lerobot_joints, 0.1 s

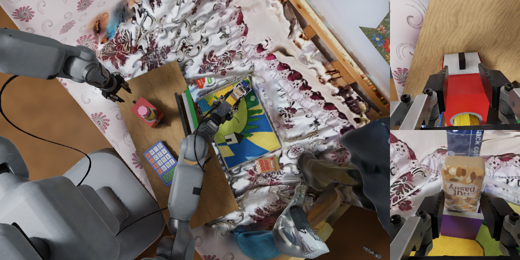R joints -37 79 -16 75 36 -18 29, 676 19 127, 87 17 -45, 20 -98 1, 39. L joints 102 37 -33 -118 120 -15 -25, 340 267 198, 7 -30 -95, 98 21 0, 34. Camera 438 -45 1390, 2 5 -100, 78 -63 -1
{"right_j1.pos": -36.9, "right_j2.pos": 79.5, "right_j3.pos": -16.2, "right_j4.pos": 75.0, "right_j5.pos": 36.1, "right_j6.pos": -17.9, "right_j7.pos": 29.0, "right_grip.pos": 39, "left_j1.pos": 101.6, "left_j2.pos": 36.8, "left_j3.pos": -32.8, "left_j4.pos": -117.6, "left_j5.pos": 120.0, "left_j6.pos": -14.9, "left_j7.pos": -25.1, "left_grip.pos": 33}

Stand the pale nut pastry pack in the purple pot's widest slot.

{"right_j1.pos": -36.8, "right_j2.pos": 79.5, "right_j3.pos": -16.2, "right_j4.pos": 75.0, "right_j5.pos": 36.1, "right_j6.pos": -17.9, "right_j7.pos": 29.1, "right_grip.pos": 54, "left_j1.pos": 101.6, "left_j2.pos": 36.8, "left_j3.pos": -32.8, "left_j4.pos": -117.6, "left_j5.pos": 120.0, "left_j6.pos": -14.9, "left_j7.pos": -25.1, "left_grip.pos": 33}
